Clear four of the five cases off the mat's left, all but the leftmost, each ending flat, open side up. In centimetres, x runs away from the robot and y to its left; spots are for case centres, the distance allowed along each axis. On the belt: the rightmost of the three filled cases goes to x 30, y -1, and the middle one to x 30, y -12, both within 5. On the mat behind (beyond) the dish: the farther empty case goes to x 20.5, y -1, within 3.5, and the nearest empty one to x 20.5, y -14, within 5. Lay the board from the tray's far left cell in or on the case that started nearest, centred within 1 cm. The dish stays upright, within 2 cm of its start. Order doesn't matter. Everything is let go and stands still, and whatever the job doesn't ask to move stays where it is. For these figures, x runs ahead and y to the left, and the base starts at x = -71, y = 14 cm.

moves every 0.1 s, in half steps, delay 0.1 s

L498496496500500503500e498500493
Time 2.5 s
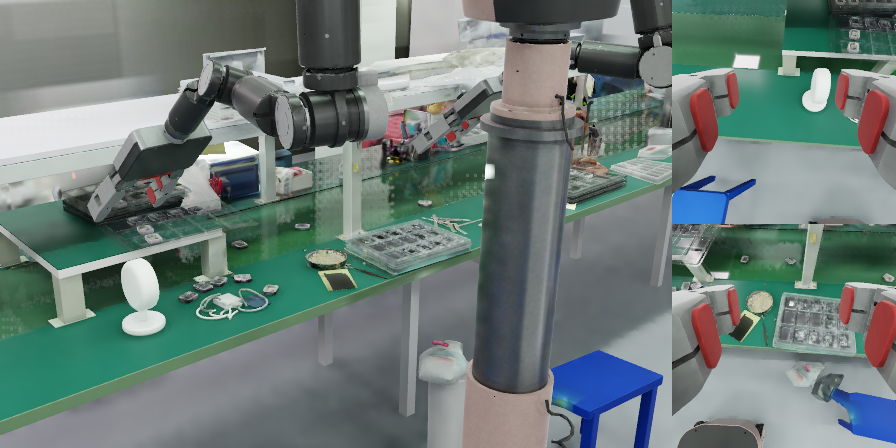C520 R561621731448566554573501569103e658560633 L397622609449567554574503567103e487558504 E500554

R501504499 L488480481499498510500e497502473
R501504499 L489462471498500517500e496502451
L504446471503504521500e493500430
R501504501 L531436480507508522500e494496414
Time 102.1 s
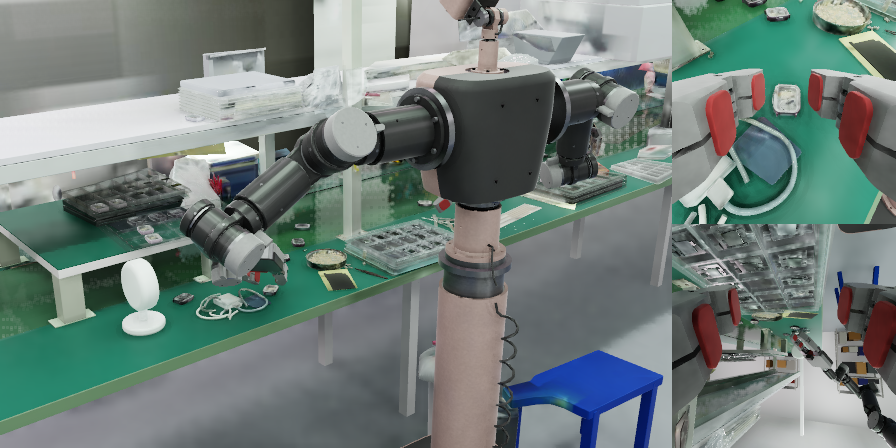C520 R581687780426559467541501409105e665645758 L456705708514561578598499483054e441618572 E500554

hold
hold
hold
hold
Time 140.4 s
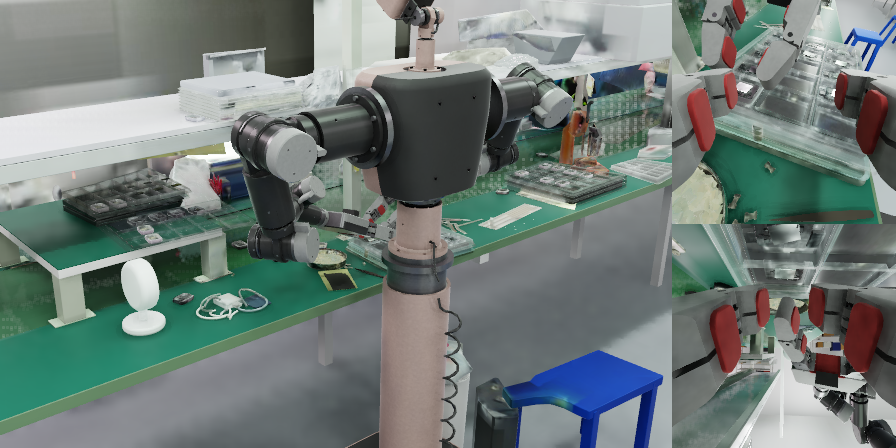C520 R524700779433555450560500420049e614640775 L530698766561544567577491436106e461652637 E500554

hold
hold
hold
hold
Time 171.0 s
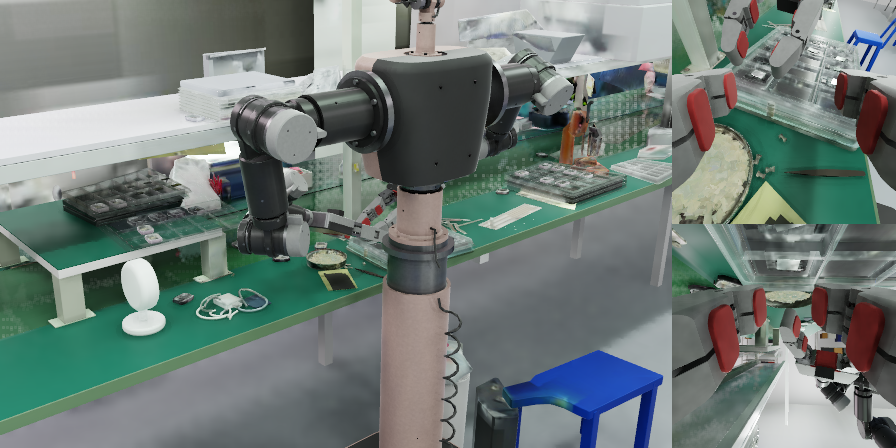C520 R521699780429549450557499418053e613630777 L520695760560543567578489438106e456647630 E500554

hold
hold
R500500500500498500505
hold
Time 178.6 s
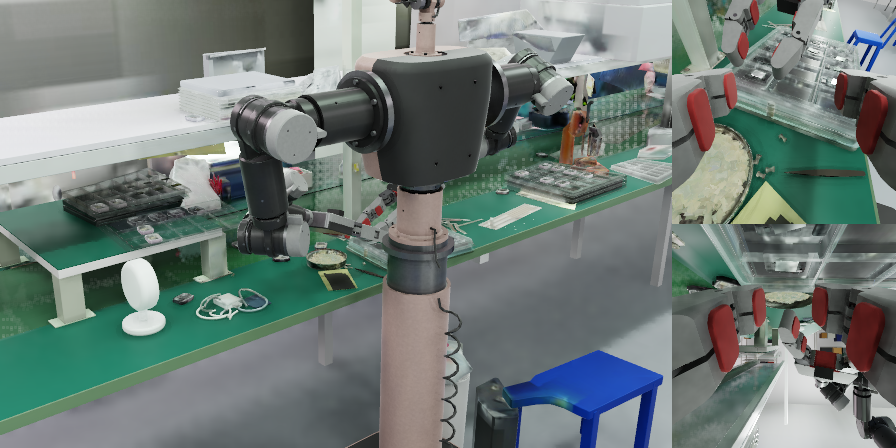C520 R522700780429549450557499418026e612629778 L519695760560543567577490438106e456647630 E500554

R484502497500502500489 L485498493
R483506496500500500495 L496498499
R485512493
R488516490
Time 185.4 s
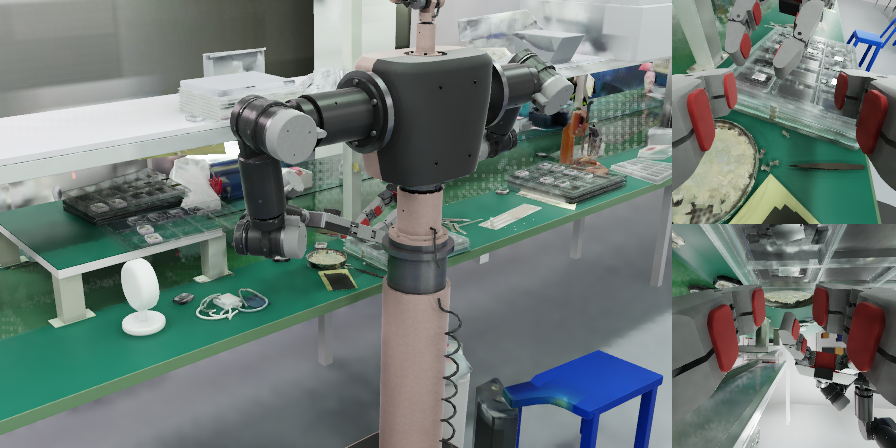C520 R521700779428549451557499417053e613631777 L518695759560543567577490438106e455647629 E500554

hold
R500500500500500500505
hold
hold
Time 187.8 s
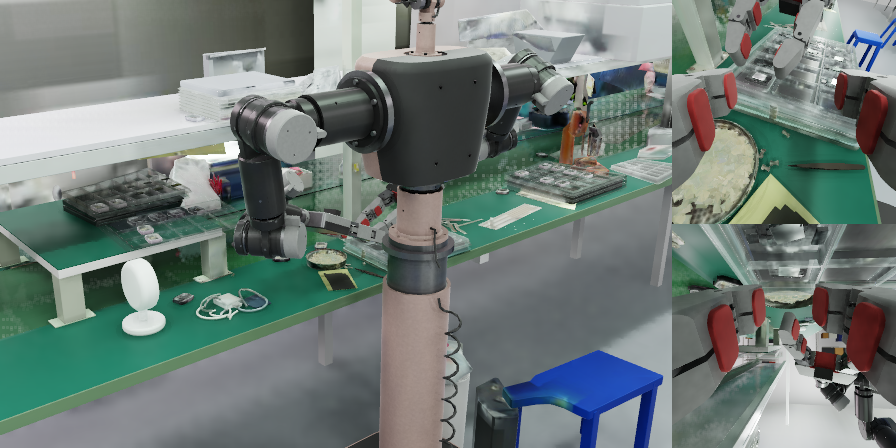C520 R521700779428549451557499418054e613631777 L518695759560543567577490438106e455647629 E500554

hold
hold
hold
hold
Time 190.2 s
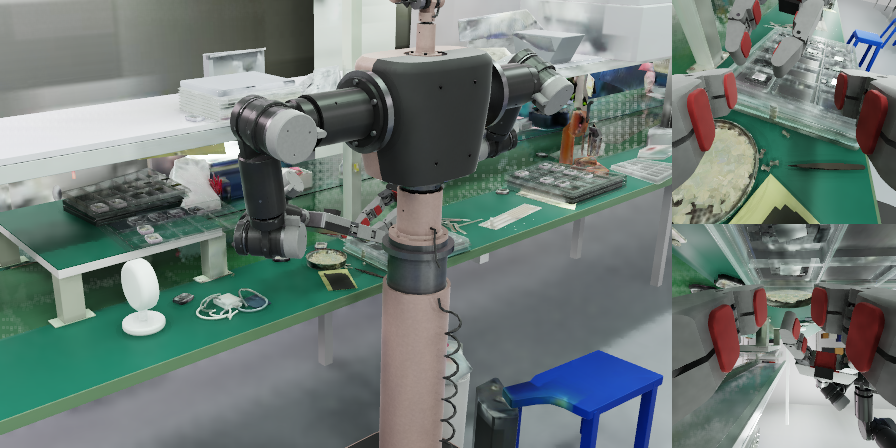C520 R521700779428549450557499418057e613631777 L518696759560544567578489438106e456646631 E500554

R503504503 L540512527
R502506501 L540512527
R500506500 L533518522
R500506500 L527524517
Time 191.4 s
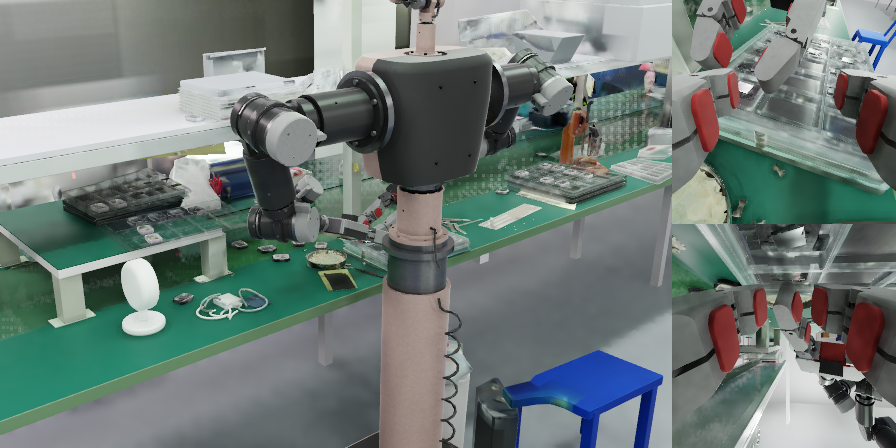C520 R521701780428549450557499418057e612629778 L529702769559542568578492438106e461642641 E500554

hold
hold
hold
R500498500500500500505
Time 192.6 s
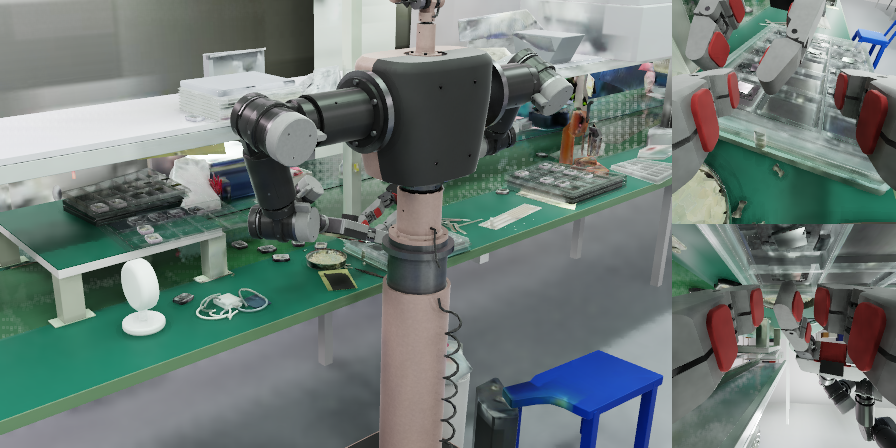C520 R521701780428549450557499418054e612629778 L529702769559542568578492438106e461642641 E500554

hold
R500500500500500500506
hold
hold
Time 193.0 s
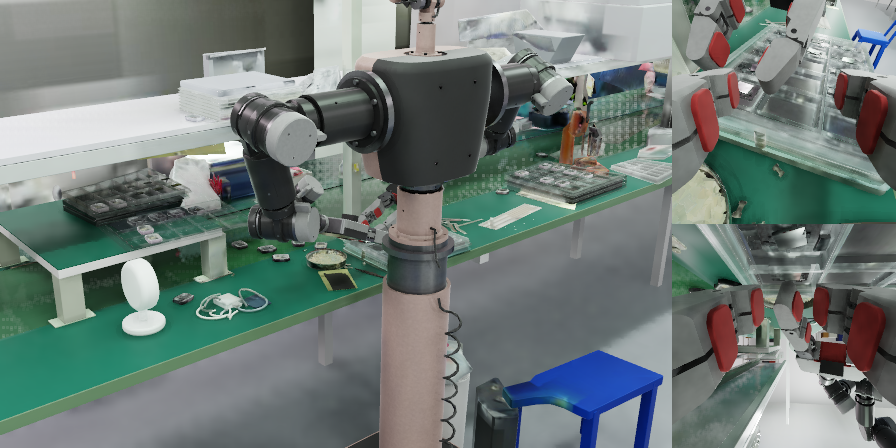C520 R521701780428549450557499418052e612629778 L529702769559542568578492438106e461642641 E500554

hold
hold
hold
hold
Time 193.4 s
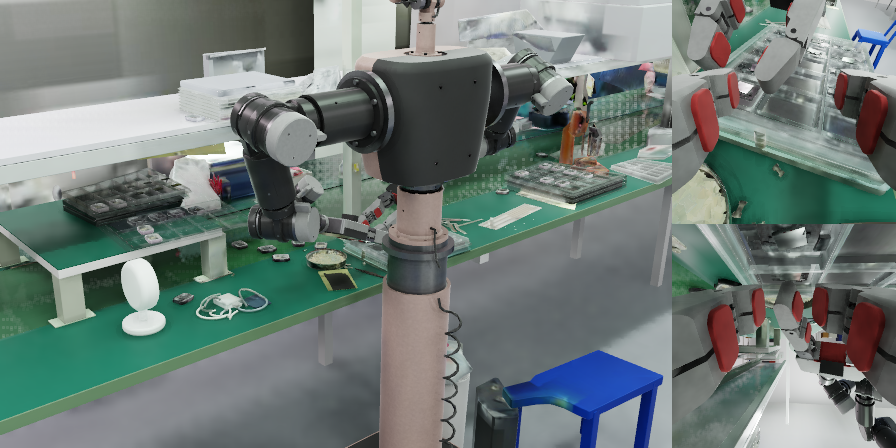C520 R521701780428549450557499418051e612629778 L529702769559542568578492438106e461642641 E500554

R500498500500500500505
hold
hold
hold
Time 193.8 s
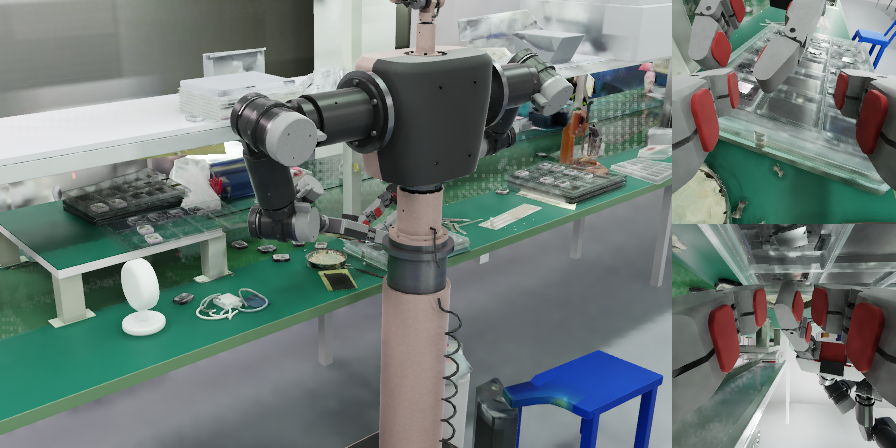C520 R521701780428549450557500418054e612629778 L529702769559542568578492438106e461642641 E500554

hold
hold
hold
R500500500500500500505
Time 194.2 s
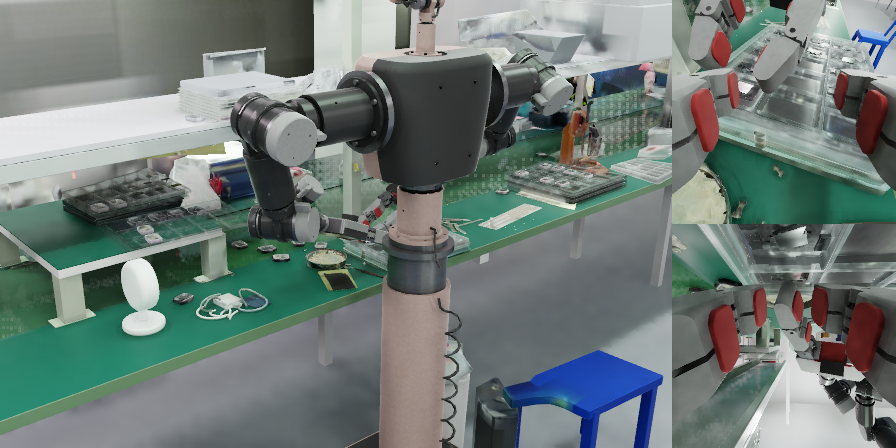C520 R521701780428549450557499418057e612629778 L529702769559542568578492438106e461642641 E500554

hold
hold
R500500500500500500505
hold
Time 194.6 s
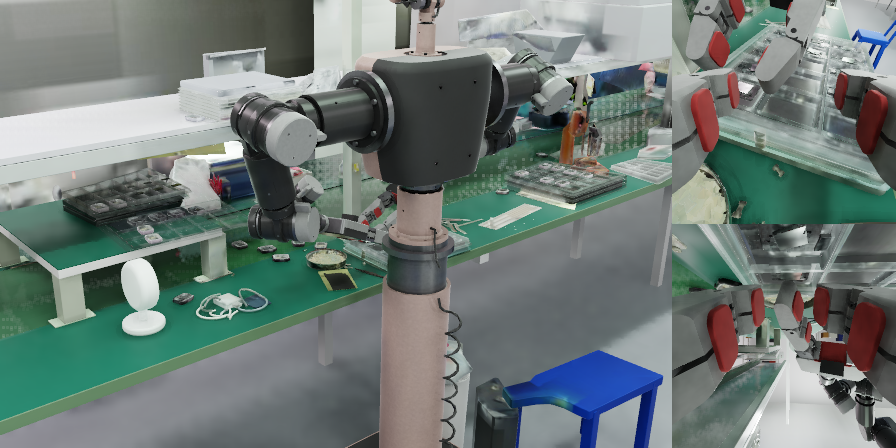C520 R521701780428549450557499418057e612629778 L529702769559542568578492438106e461642641 E500554

hold
hold
hold
hold
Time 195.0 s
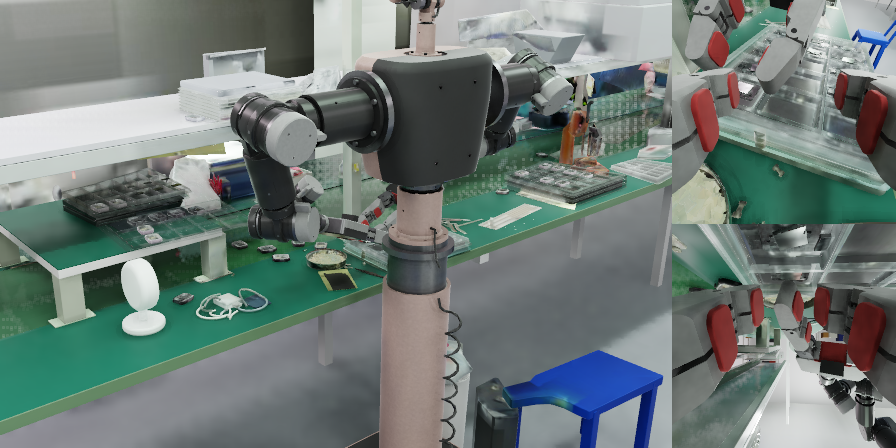C520 R521701780428549450557500418055e612629778 L529702769559542568578492438106e461642641 E500554

hold
R500500500500500500506
hold
hold
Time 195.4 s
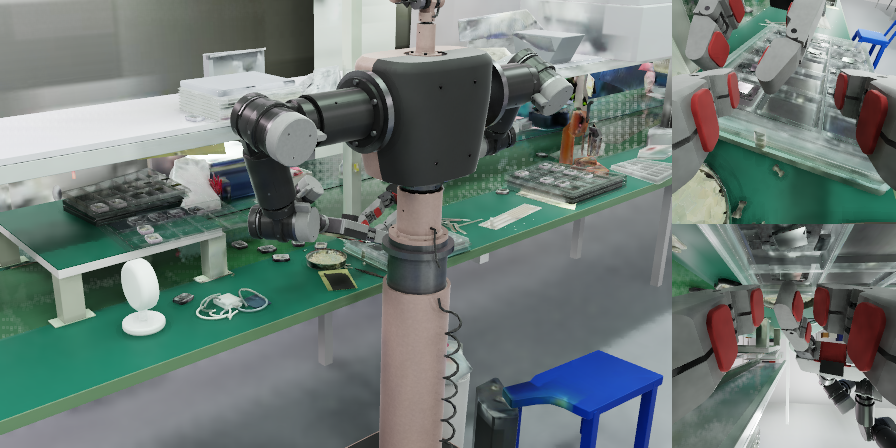C520 R521701780428549450557500418053e612629778 L529702769559542568578492438106e461642641 E500554

hold
hold
hold
hold
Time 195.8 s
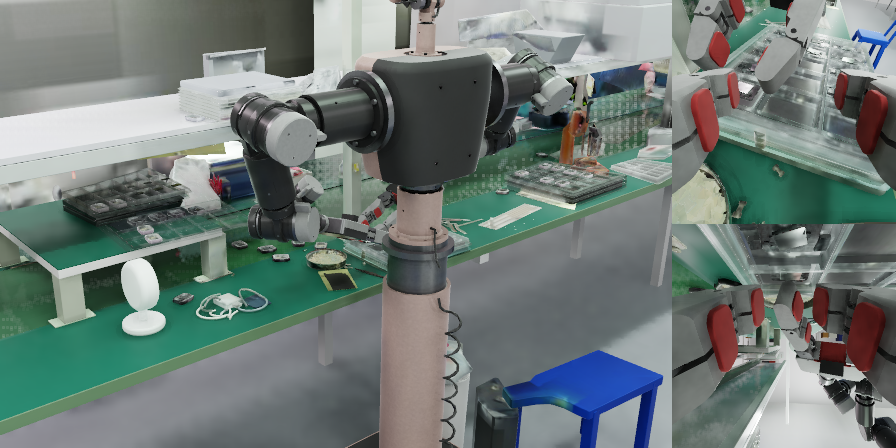C520 R521701780428549450557500418052e612629778 L529702769559542568578492438106e461642641 E500554

R500498500500500500505
hold
hold
hold
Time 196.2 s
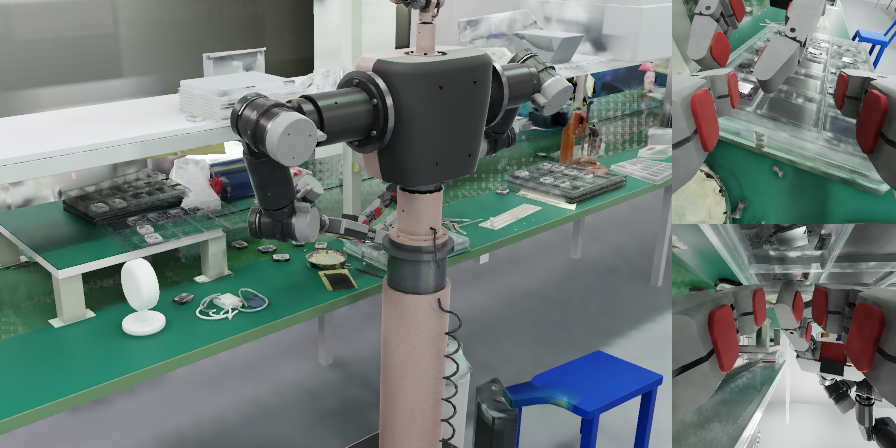C520 R521701780428549450557500418054e612629778 L529702769559542568578492438106e461642641 E500554

hold
hold
hold
R498500499500500500505
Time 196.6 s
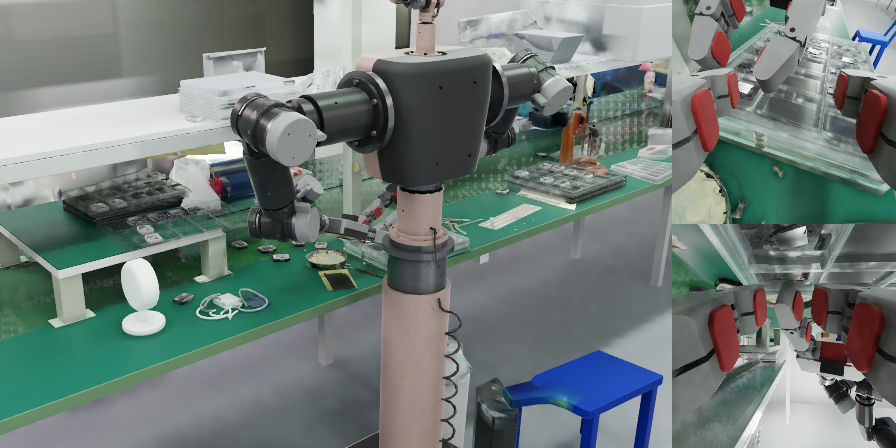C520 R521701780428549450556500417058e612629778 L529702769559542568578492438106e461642641 E500554

hold
hold
hold
hold
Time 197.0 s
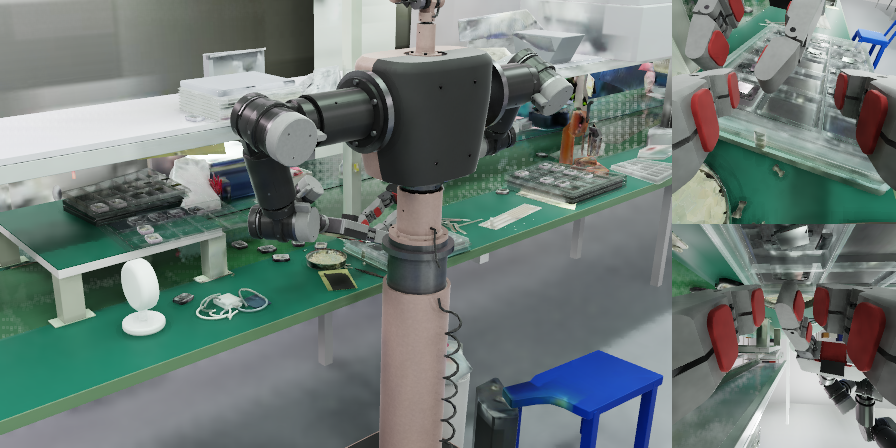C520 R521701780428549451556500417058e612629778 L529702769559542568578492438106e461642641 E500554

hold
hold
hold
hold
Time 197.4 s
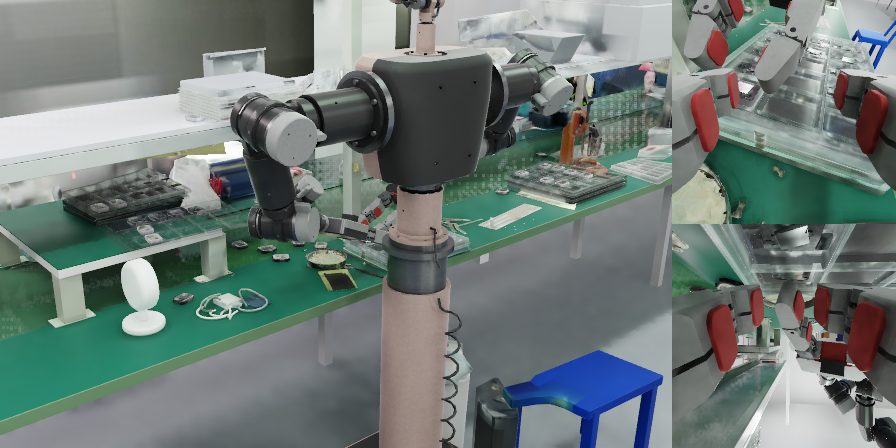C520 R521701780428549451556500417055e612629778 L529702769559542568578492438106e461642641 E500554

hold
R500500500500500500505
hold
hold
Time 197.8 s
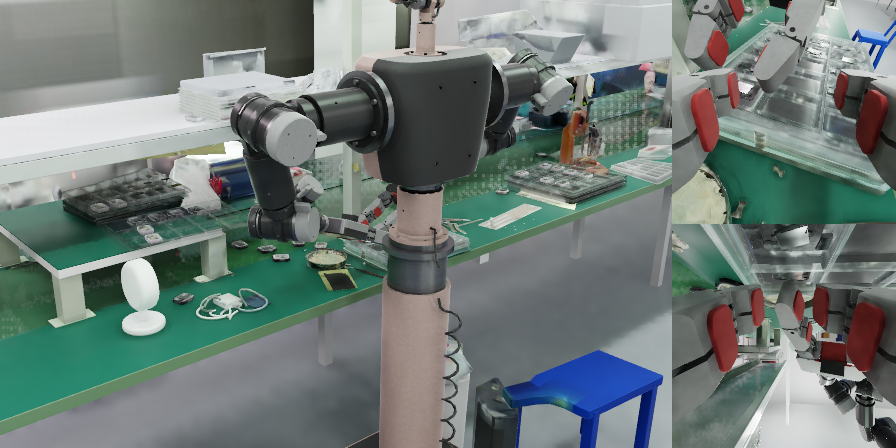C520 R521701780428549451556500417051e612629778 L529702769559542568578492438106e461642641 E500554

R500500500500500500505
hold
hold
hold
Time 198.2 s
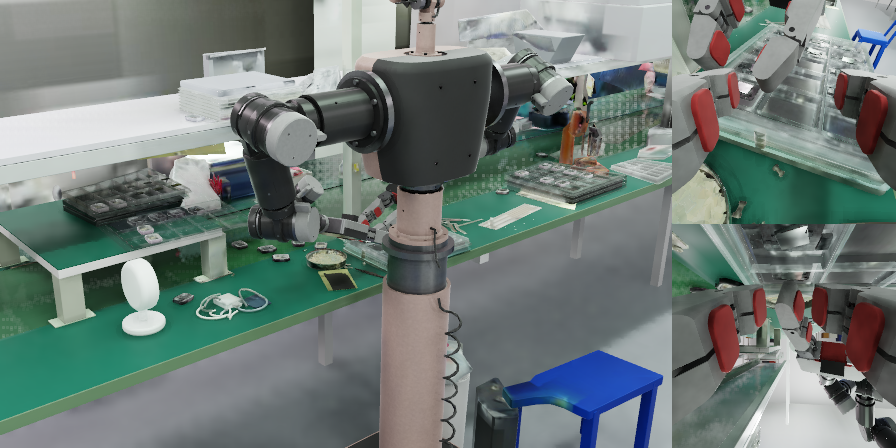C520 R521701780428549451556500417054e612629778 L529702769559542568578492438106e461642641 E500554

hold
hold
hold
hold
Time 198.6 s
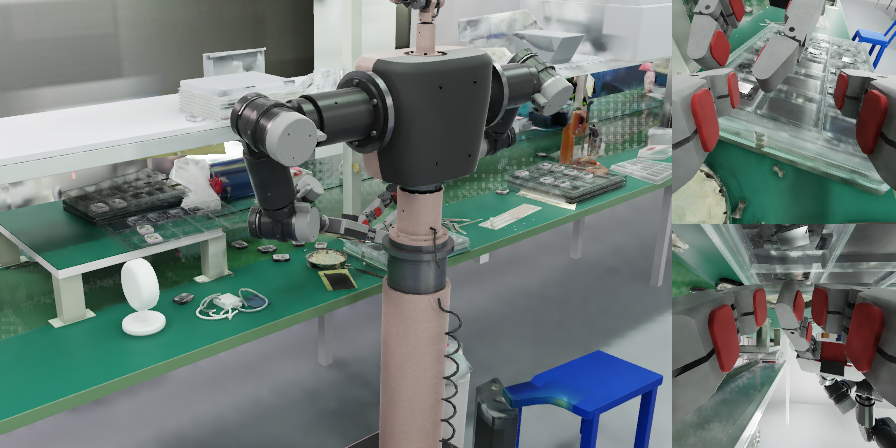C520 R521701780428549451557500418057e612629778 L529702769559542568578492438106e461642641 E500554

hold
hold
hold
hold
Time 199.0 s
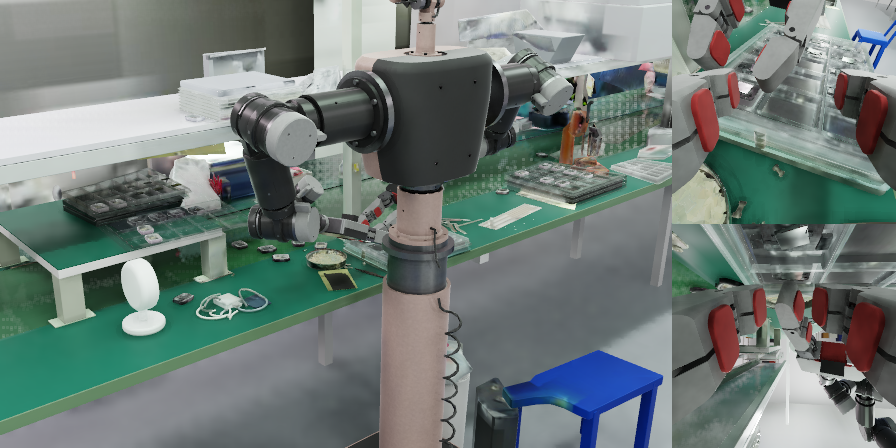C520 R521701780428549451557500418058e612629778 L529702769559542568578492438106e461642641 E500554

hold
hold
R500498500500500500505
hold
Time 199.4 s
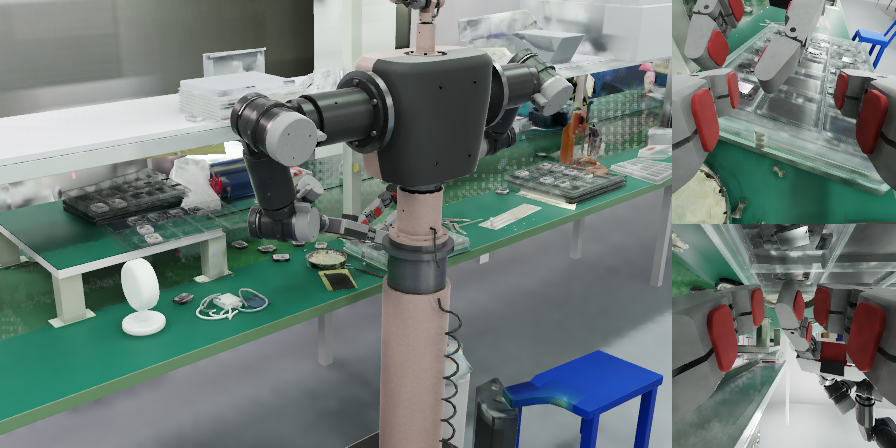C520 R521701780428549451556500417057e612629778 L529702769559542568578492438106e461642641 E500554

hold
hold
hold
hold
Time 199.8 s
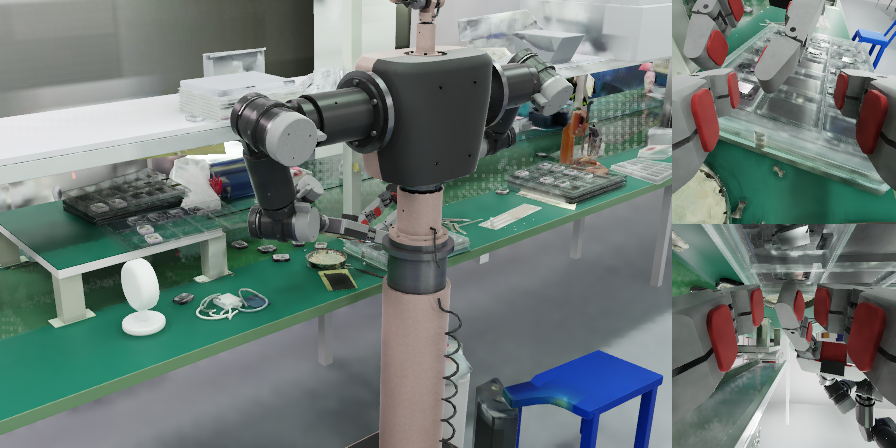C520 R521701780428549451556500417055e612629778 L529702769559542568578492438106e461642641 E500554

hold
R500500500500500500505
hold
hold
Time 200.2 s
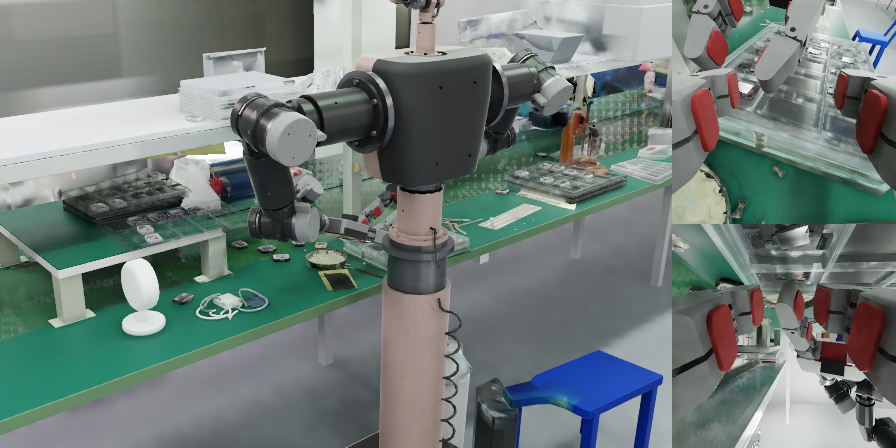C520 R521701780428549451556500417053e612629778 L529702769559542568578492438106e461642641 E500554

hold
hold
hold
hold
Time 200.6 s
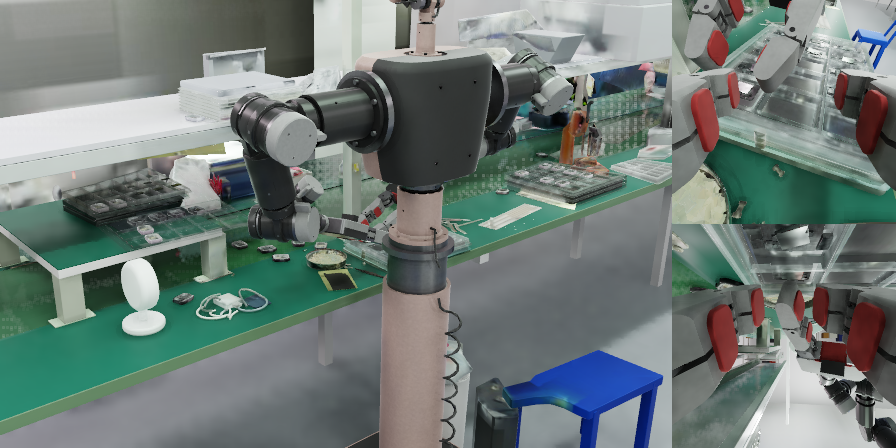C520 R521701780428549451556500417052e612629778 L529702769559542568578492438106e461642641 E500554

hold
hold
hold
hold
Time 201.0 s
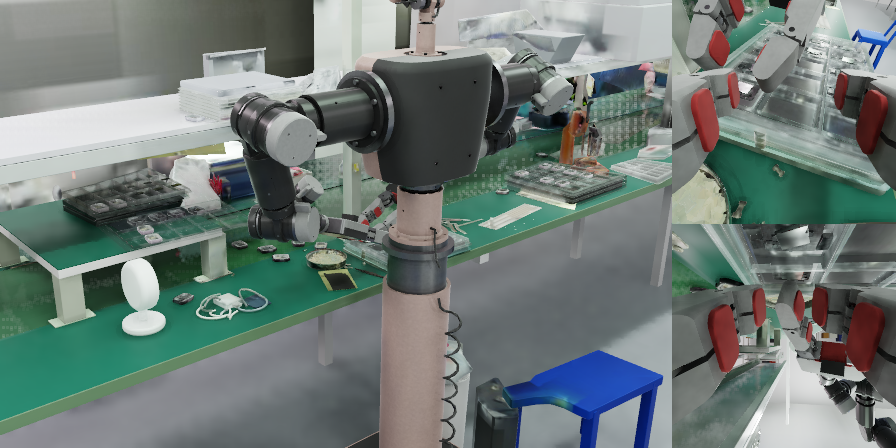C520 R521701780428549451556500417053e612629778 L529702769559542568578492438106e461642641 E500554

hold
hold
hold
hold
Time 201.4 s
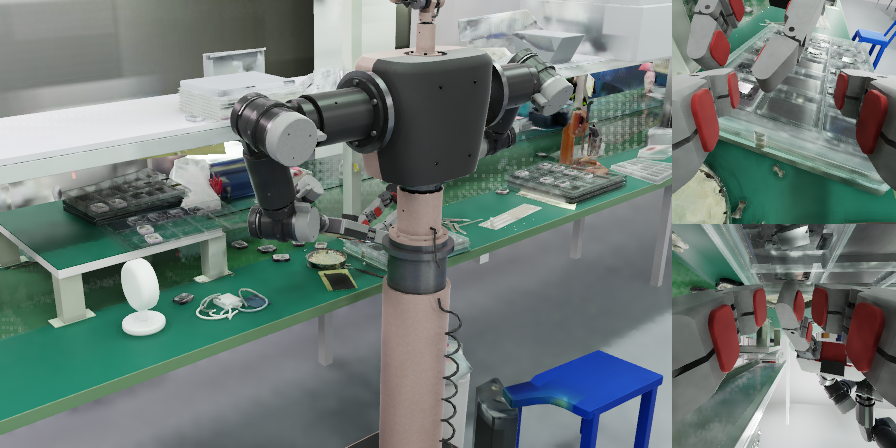C520 R521701780428549451556500417056e612629778 L529702769559542568578492438106e461642641 E500554

hold
hold
hold
R500500500500500500505
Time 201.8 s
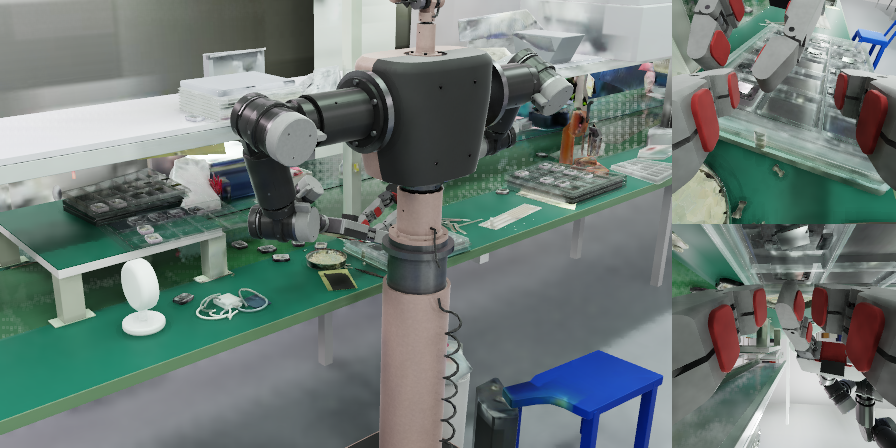C520 R521701780428549451556500417058e612629778 L529702769559542568578492438106e461642641 E500554

hold
hold
R503498500 L504500498
R504498498 L507500498
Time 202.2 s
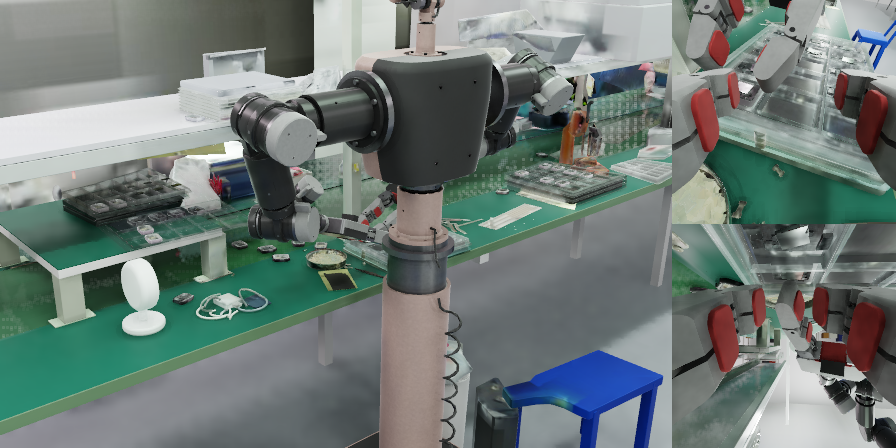C520 R521701780428549451557500418058e612630778 L530701769559542568578491438106e462642641 E500554

R503500497 L507502498
R501502498 L504502498
R500502500498500499505 L503502500
hold
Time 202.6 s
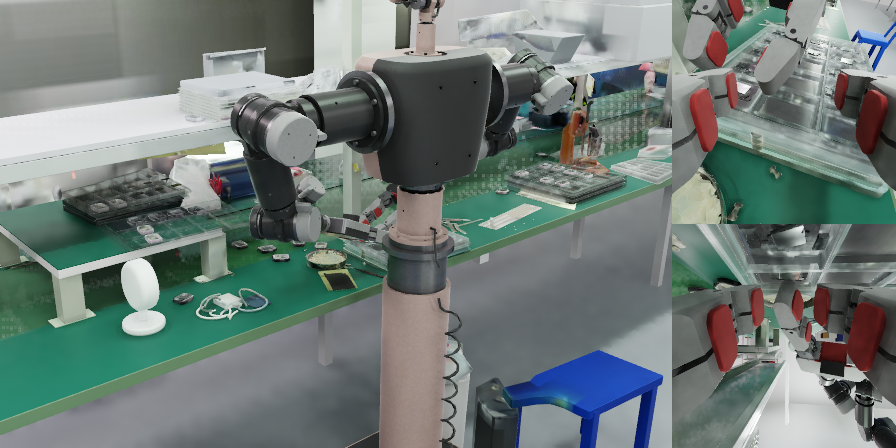C520 R521701779428549450557499418055e613630777 L530702769559542568578491438106e462642640 E500554

hold
R500500500500500500505
hold
hold
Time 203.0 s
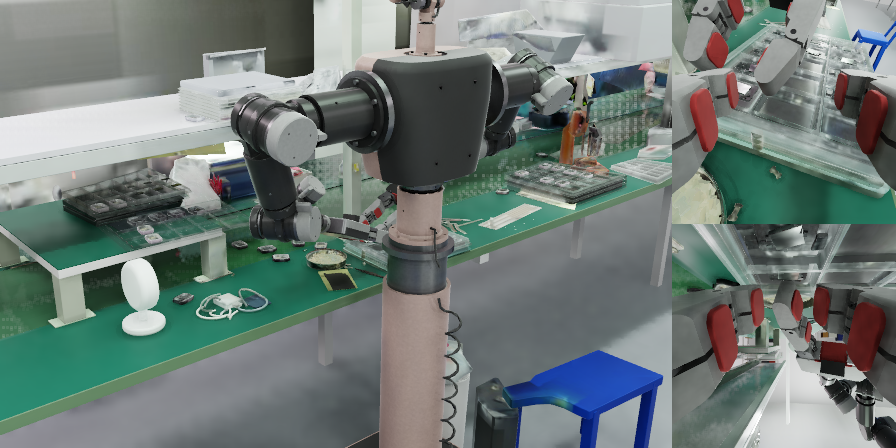C520 R521701779428549450557499418053e612630778 L530702769559542568578491438106e462642641 E500554

hold
R500500500500500500505
hold
hold
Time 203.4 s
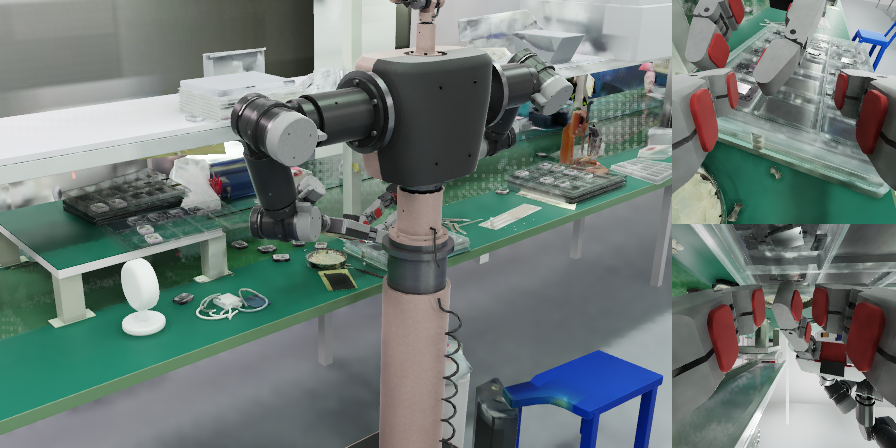C520 R521701779428549450557499418056e612630778 L530702769559542568578491438106e462642641 E500554

hold
hold
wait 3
R502496501
R503492503
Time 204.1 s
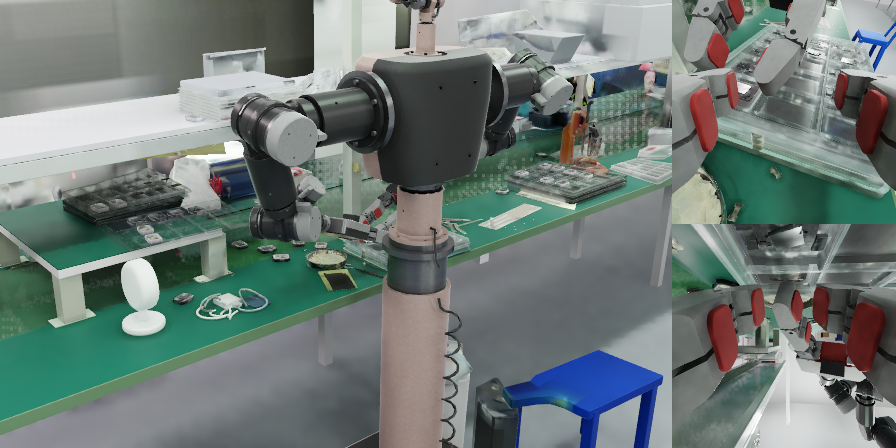C520 R521701779428549450557499418056e612630778 L530702769559542568578491438106e462642641 E500554

R503496503
R503502503
R502504501 L503502500
R503506500 L504502501
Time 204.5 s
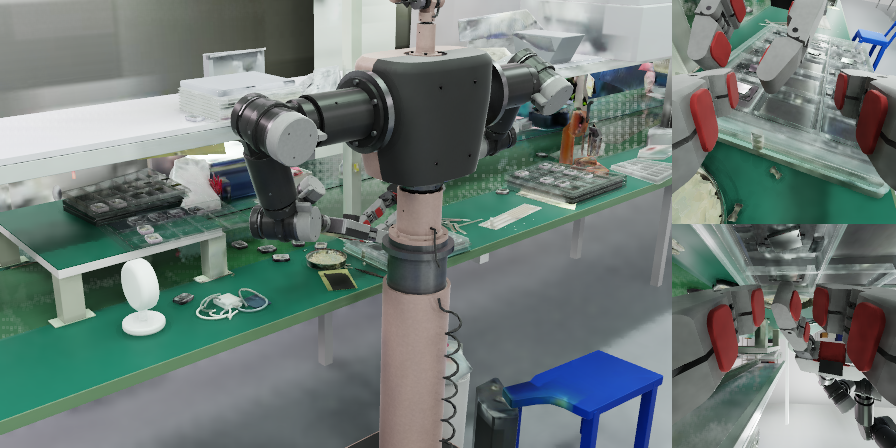C520 R522701780429549450557499418056e613630778 L530702769559542569578491438106e462642641 E500554

hold
L503502500
L504496501
L506490502
